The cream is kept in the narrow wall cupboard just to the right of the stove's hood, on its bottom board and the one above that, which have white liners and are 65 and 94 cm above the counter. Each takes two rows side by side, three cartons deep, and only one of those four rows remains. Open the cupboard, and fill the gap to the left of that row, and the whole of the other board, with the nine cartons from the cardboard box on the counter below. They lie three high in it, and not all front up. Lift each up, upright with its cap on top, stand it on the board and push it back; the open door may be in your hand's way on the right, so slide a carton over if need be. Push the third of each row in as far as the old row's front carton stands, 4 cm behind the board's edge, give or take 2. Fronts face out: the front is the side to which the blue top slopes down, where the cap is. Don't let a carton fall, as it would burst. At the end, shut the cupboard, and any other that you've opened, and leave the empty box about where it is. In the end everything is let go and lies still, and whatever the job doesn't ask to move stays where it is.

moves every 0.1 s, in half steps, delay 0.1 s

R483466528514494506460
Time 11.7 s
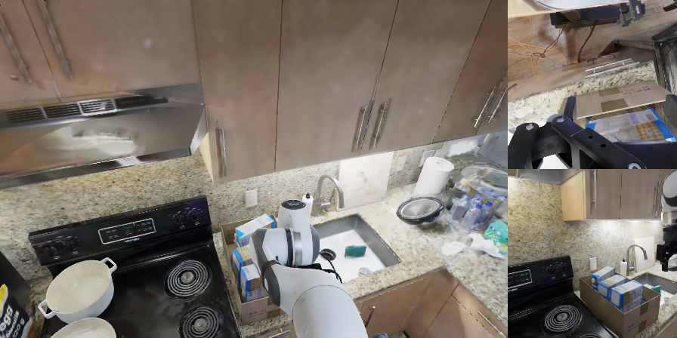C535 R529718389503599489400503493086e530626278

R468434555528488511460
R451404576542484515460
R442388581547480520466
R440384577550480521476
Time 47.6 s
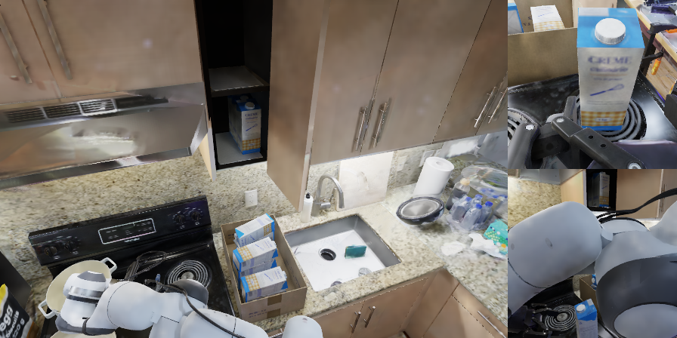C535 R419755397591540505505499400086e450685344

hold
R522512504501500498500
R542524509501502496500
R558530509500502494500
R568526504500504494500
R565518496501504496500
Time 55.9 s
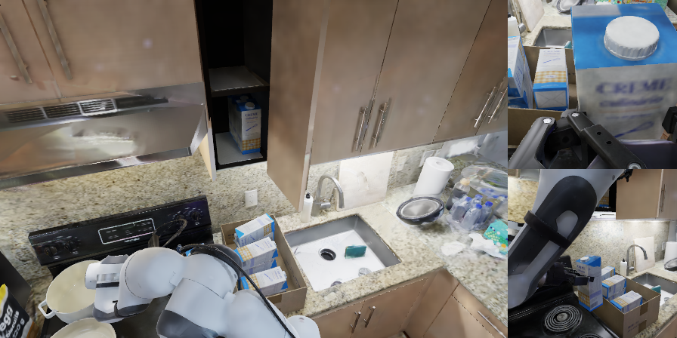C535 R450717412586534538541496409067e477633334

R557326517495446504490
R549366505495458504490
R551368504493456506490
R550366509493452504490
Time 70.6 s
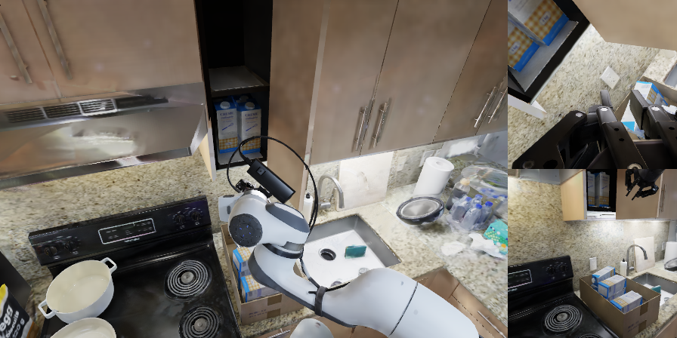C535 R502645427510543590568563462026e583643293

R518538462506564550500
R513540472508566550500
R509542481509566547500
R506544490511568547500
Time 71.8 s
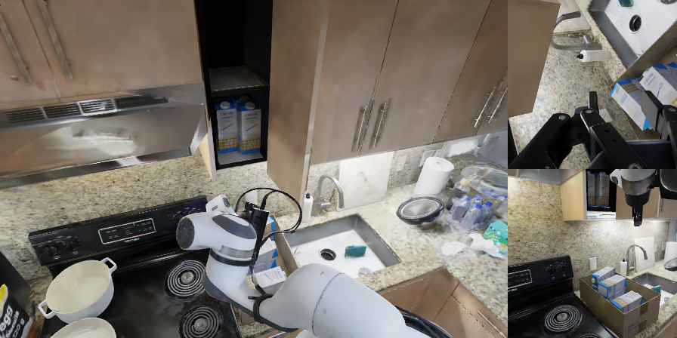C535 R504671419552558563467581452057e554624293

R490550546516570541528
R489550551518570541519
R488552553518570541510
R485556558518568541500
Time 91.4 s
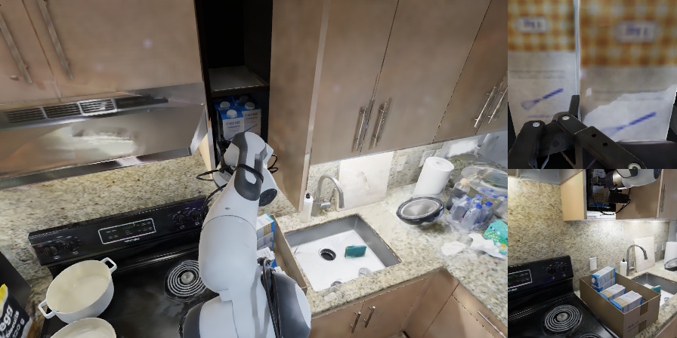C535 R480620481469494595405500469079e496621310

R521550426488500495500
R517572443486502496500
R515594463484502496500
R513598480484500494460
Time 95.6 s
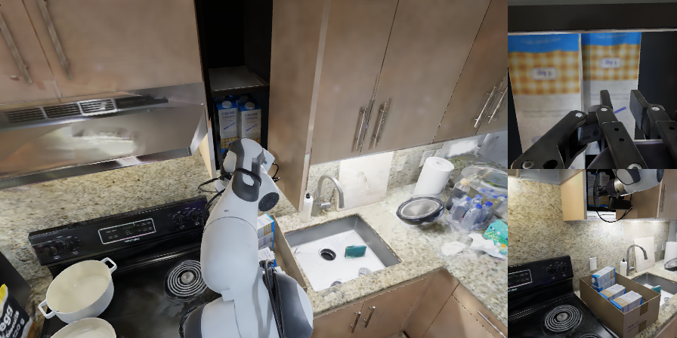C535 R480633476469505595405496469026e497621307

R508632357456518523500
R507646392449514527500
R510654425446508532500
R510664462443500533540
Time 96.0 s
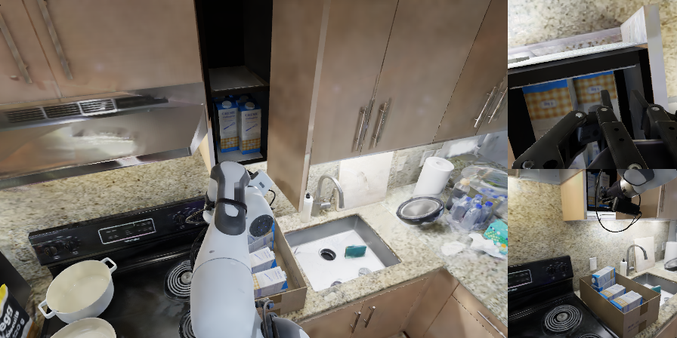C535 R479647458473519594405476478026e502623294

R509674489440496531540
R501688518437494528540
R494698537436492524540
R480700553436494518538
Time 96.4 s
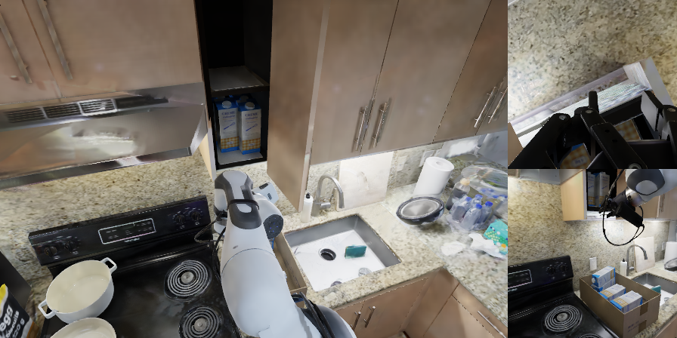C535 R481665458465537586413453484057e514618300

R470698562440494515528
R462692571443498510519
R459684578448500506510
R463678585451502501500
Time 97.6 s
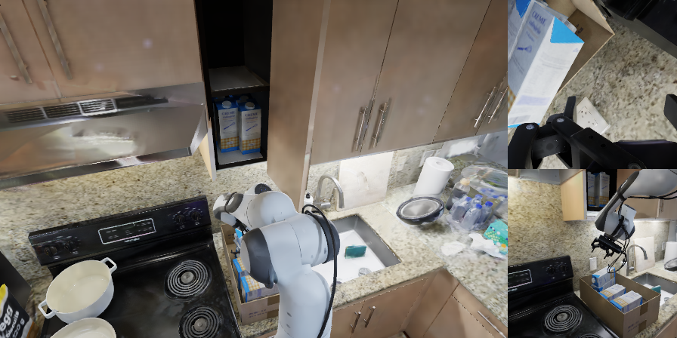C535 R483726487476581553419453535086e518622355

R490570509496520485500
R495574504495524481500
R490564501497518482500
R488560495498522480500
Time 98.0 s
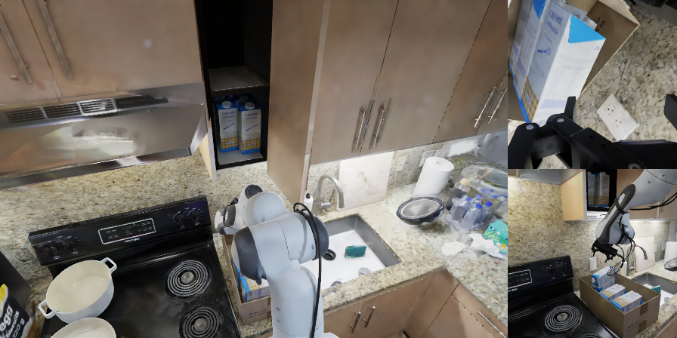C535 R487732488489585552423460550086e512624357

R483548492501516481500
R486544485499524473500
R483534478501532466500
R481524470501538460500
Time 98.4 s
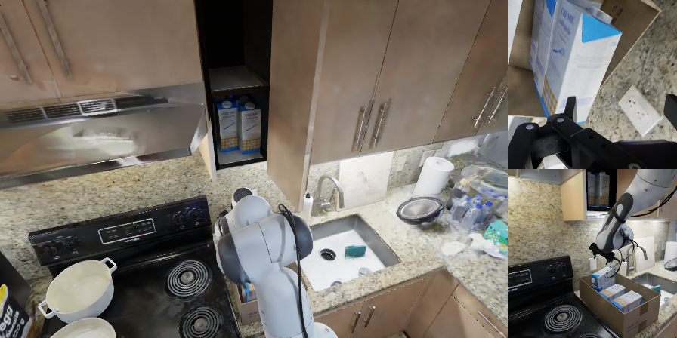C535 R489736487505586551430467563086e501627355

R471504469506540455500
R465488472507540450500
R465486487508524460500
R471488502508510471500
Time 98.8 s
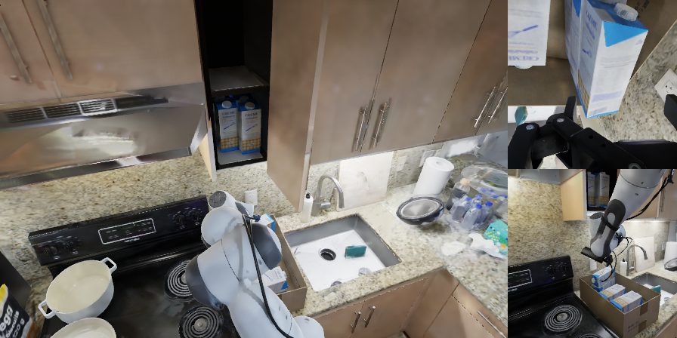C535 R487736481531584546443478579086e486631349

R482496509507498479500
R490500507504494484500
R486500502501490487500
R477500498499490490500
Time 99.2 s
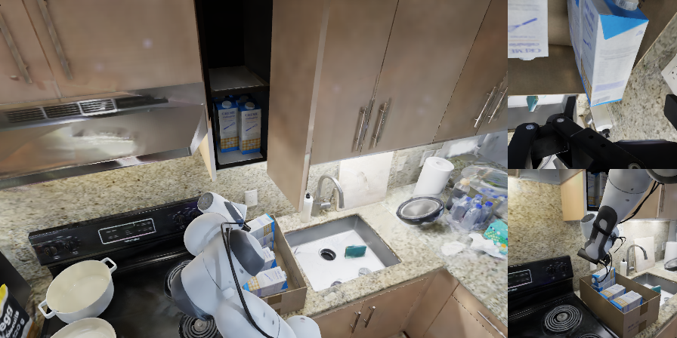C535 R488735482537580547445479581086e479635346

R474500495500490492500
R480502495498492494500
R491502496499494496500
hold
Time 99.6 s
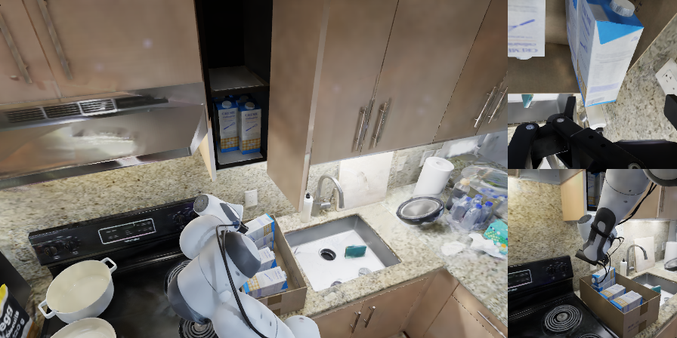C535 R485735482538579548441480578086e478636346

R504498501
R504498501
hold
hold
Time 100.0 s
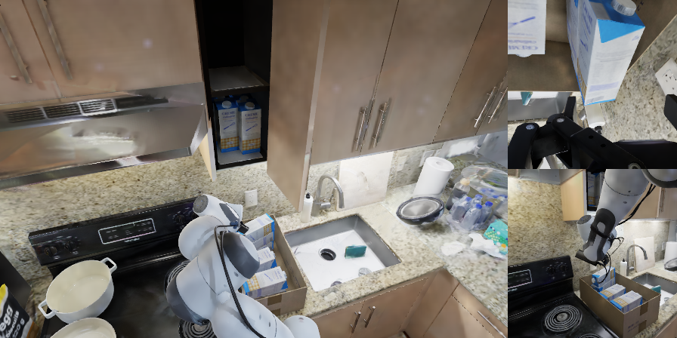C535 R486735482538579548440481578086e477636345

hold
hold
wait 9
R499504498
hold
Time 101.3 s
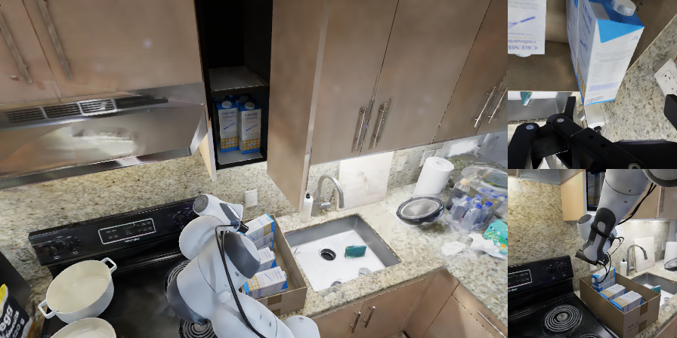C535 R485735482538579548440481578086e478636345

hold
hold
hold
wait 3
R502536516495504495500
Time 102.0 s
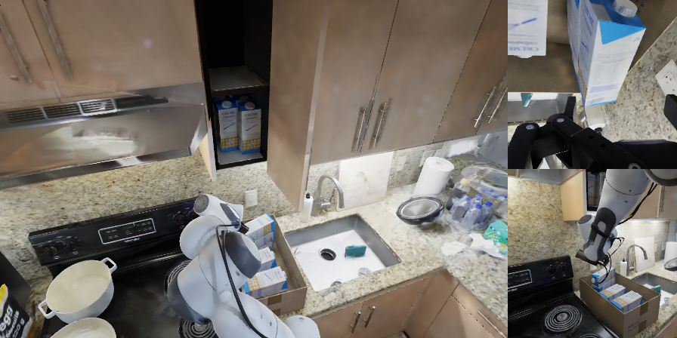C535 R485735481538579548440481578086e478636347

R508574529490508488500
R520596550482512488500
R534602569476516488500
R539586574475514492500
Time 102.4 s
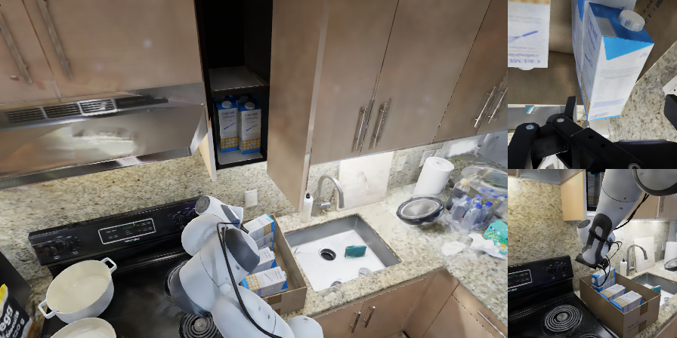C535 R486746485539582541442487581086e478640354

R540568570474512497500
R537554558475510501500
R532546547474510503500
R524550533476508505500
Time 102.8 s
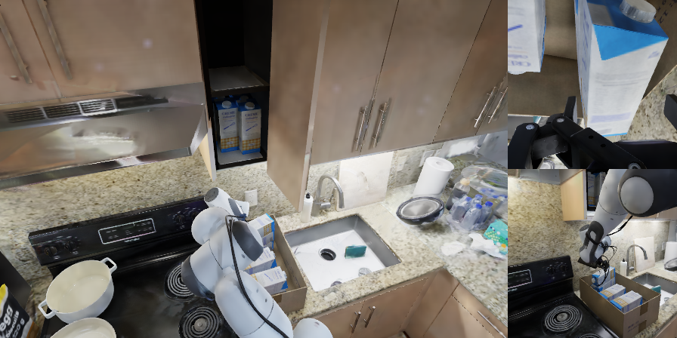C535 R493752494538587531446494584086e481647367

R520558521479506506500
R516566512481506505500
R516572504483506505500
R515572500482504503500
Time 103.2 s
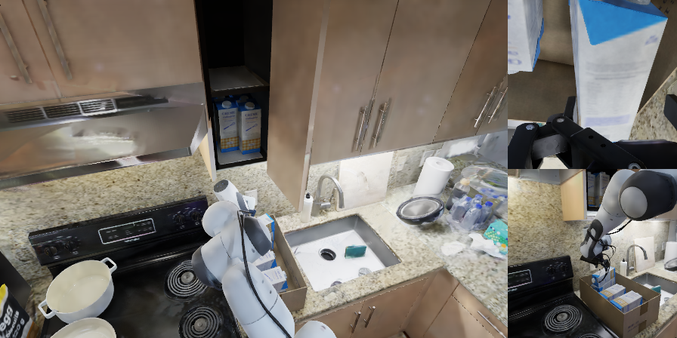C535 R495756499532591525447496585086e486649373

R513572496482504503500
R513570496484504502500
R513568496484504502500
R513568494484504502500
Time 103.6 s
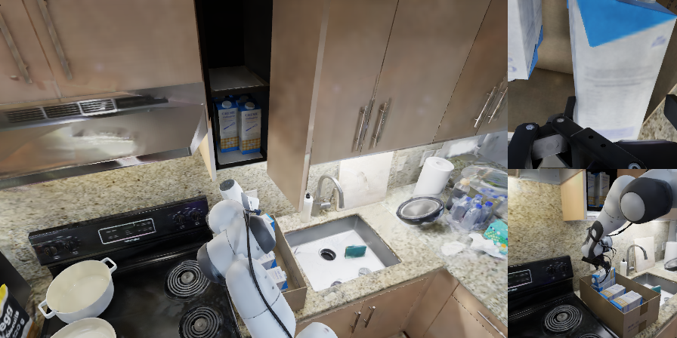C535 R497760500528594521447497585086e488651377

R514568492484504502500
R512560490485506500500
R509554489487506497500
R504548486488504495500
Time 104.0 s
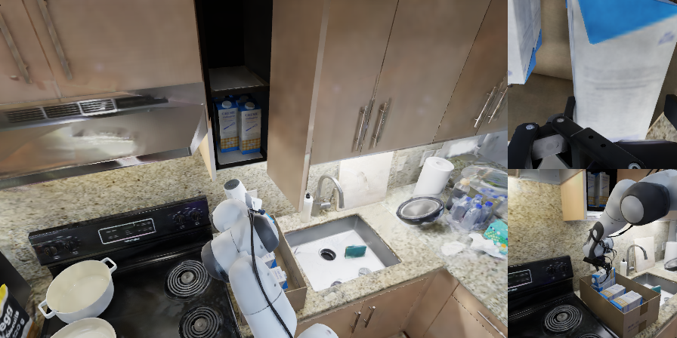C535 R498763501525595519447497585086e490653379

R504546484488504495500
R504546484490504494500
R504546484490504494500
R505542488492504494500
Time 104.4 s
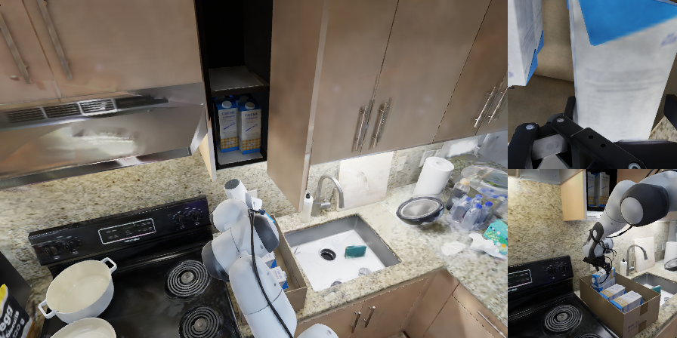C535 R498765500525595517448499585086e490654380

R504530493495502495500
R503516497
hold
R504492501
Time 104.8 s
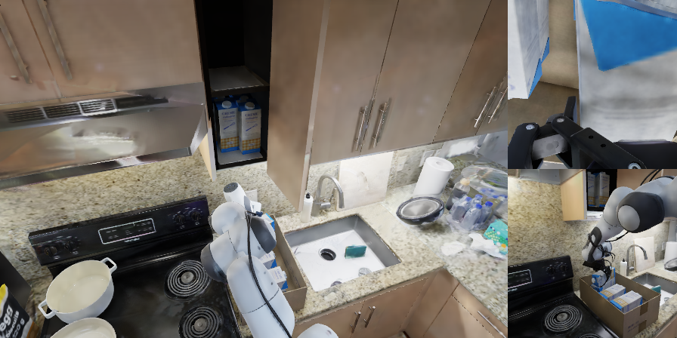C535 R498770499527595514448503585086e489657381

R504490501
R504492499
R501496496
R500498494
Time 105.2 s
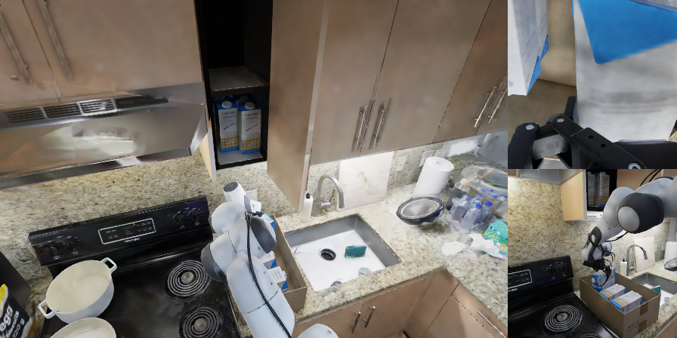C535 R498769500528595514448502585086e488657382

R498498494
R498498494
R498498494
R498498494
R498498494
R498498494
R500498494
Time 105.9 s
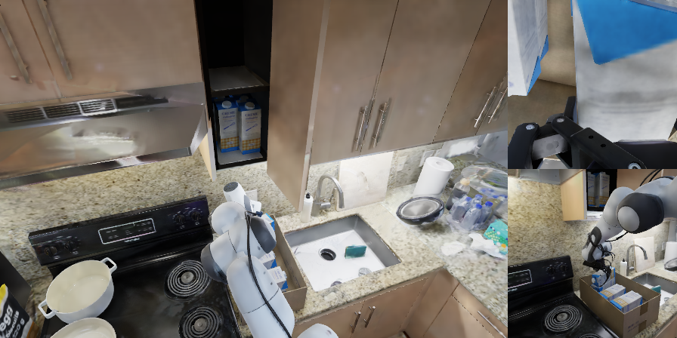C535 R498769499528595514448502586086e488657381

R501498496
R503498495
hold
hold
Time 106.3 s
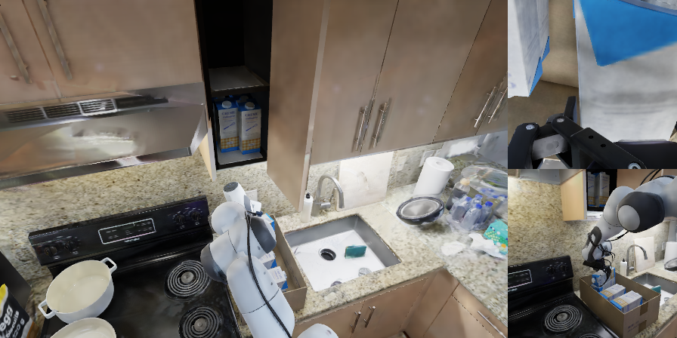C535 R498769499527595514449502586086e488657381

hold
hold
hold
hold
R501500504500500500460
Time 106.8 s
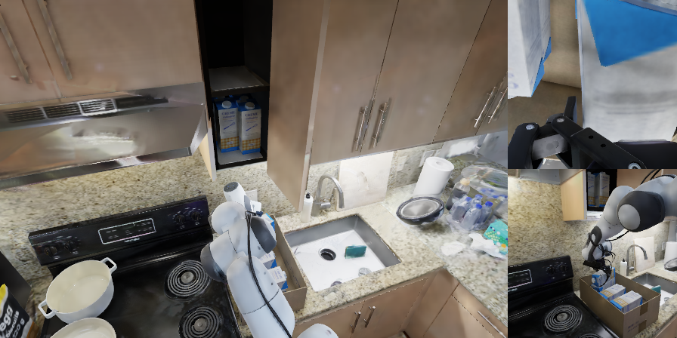C535 R498768498527595514449502586086e489656381

R501500504500500500460
R501500504500500500460
R501502502500500500460
R501504504500500500460
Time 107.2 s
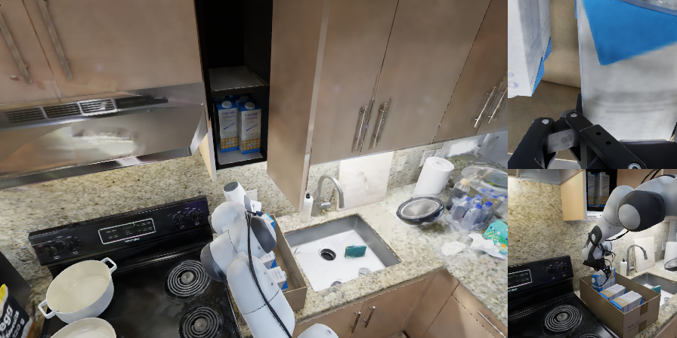C535 R498768498527595514449502586067e489656381

R501504504500500500460
R501504504500500500460
R501504504500500500460
R501504504
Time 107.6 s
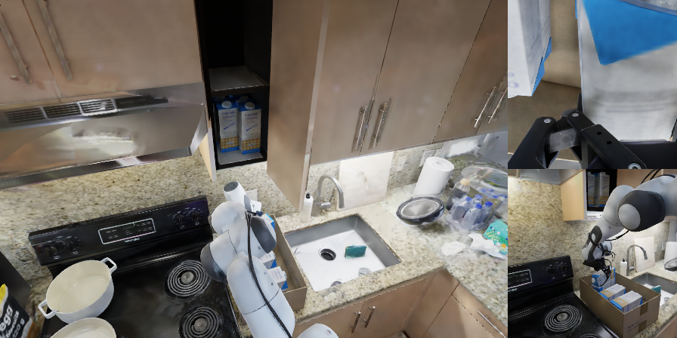C535 R498768498527595513449503586066e489656381

R501504504
R501504504
R501504504
R501476504
R501448504
R501448504
R501450504
R499450504
R499450504
R500454506
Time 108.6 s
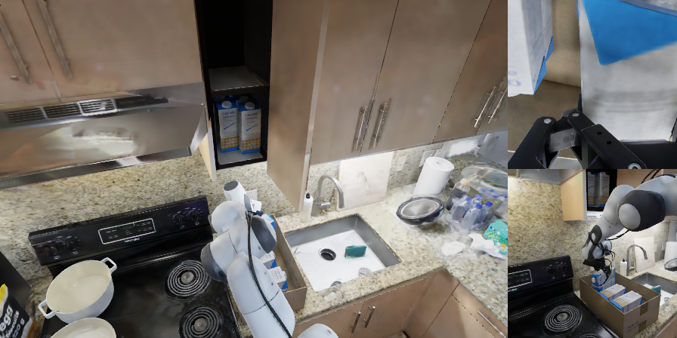C535 R499766498527595512449503586066e489655381

R497462505
R499476502
R498492501
R498504499
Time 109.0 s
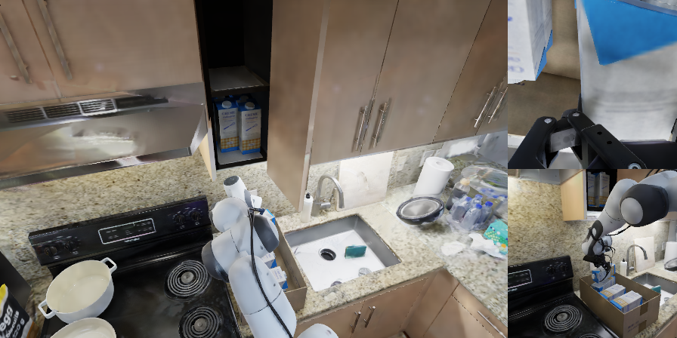C535 R498760499527595513449502586066e490653380

R499510498
R499510498
R499510498
R498508501
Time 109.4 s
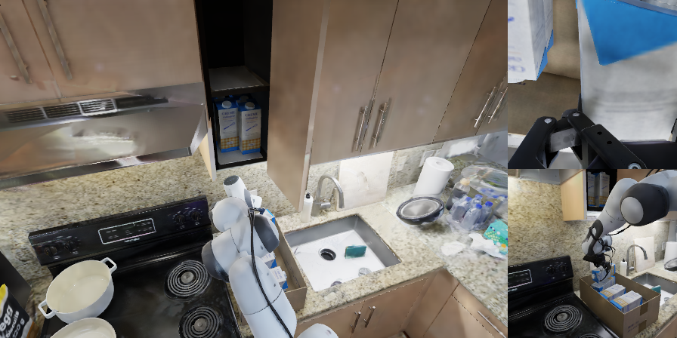C535 R498761499527595513449503586066e490653379

R499506502
R499504504
R502500506
R502500506
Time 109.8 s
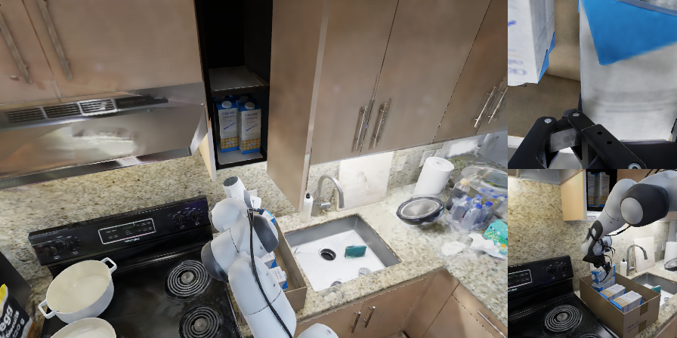C535 R498762498527595513449503586066e489653379

R495486495500496484490
R490476486495494468490
R484464471490492457490
R477458463487494452490
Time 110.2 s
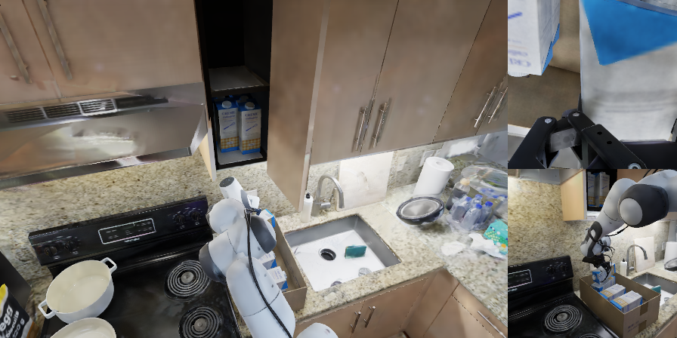C535 R498759496537592512446511583066e486654378

R479454460484494450490
R487452462484494449490
R498450461480492450490
R506448461477492448490
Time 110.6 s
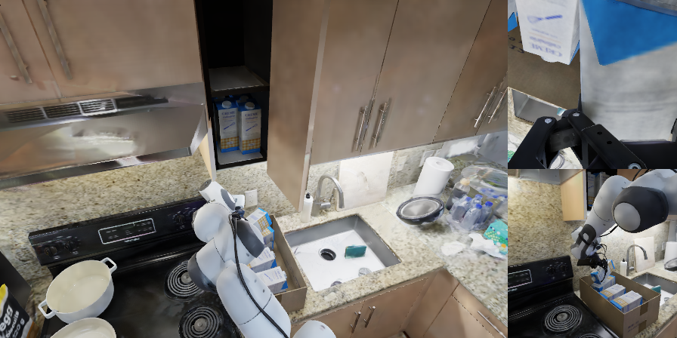C535 R494753489557582507445532578066e479656374

R504444453472490452490
R500440446467486455490
R486442435462486467490
R474444428458488476490
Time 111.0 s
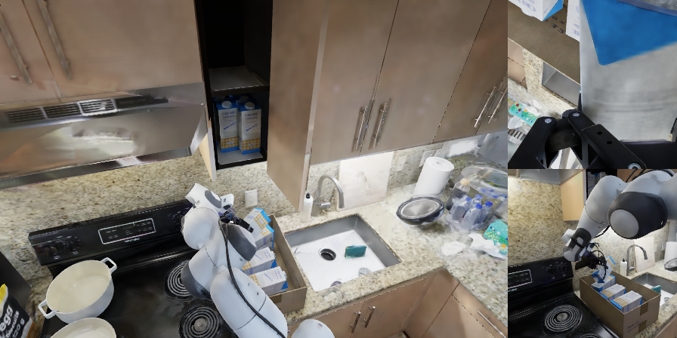C535 R492746480572569500449552568066e475658371

R474450437462490484490
R467456434463492494490
R460460430463494502490
R454464426462496506490
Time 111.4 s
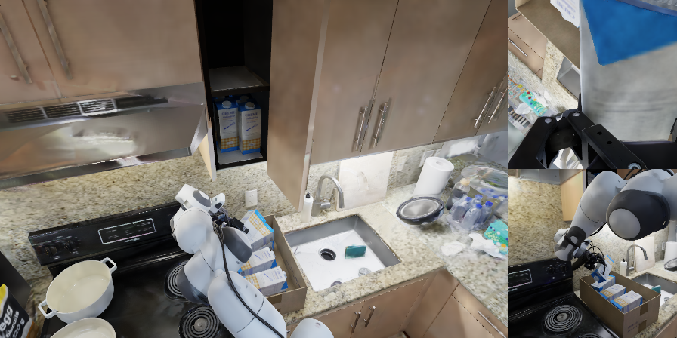C535 R487741472575565493449565556066e473657369

R446464418460498513490
R440466413458500520490
R444468420462502521490
R444470418461502523490
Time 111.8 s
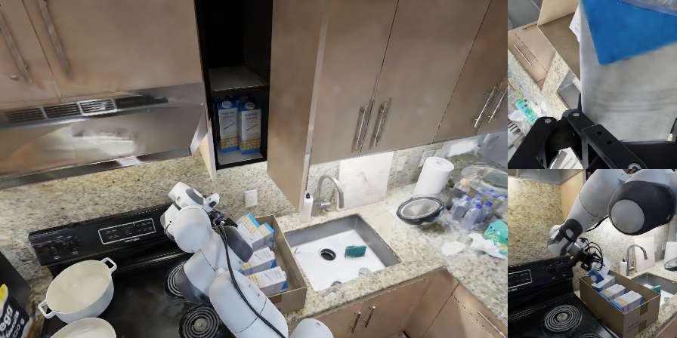C535 R479738461571568483444570544066e474655368

R443470416459502526490
R452474424463502525490
R449474421462502527490
R446472418460502528490
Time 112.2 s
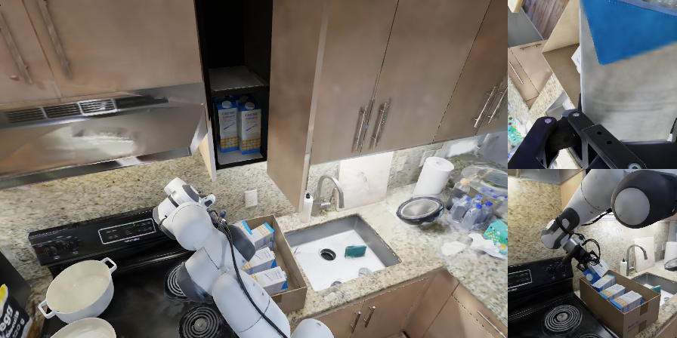C535 R471735452564572473436569533066e476652367

R452474424463502525490
R446476419462502527490
R443476414461502530490
R452478424465502524490
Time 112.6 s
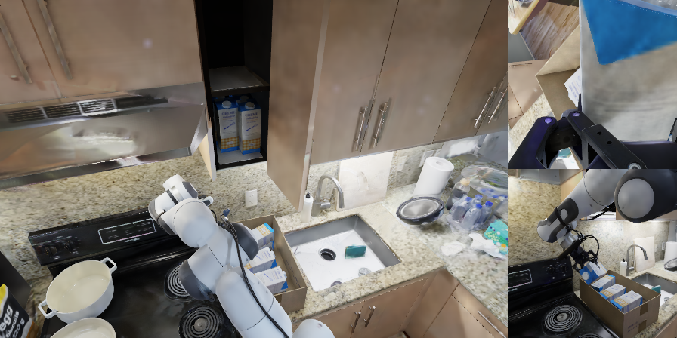C535 R464734443555574462428565523066e477650367

R451480420462502527490
R447482415459502530490
R457484427463502525490
R458486423459502526490
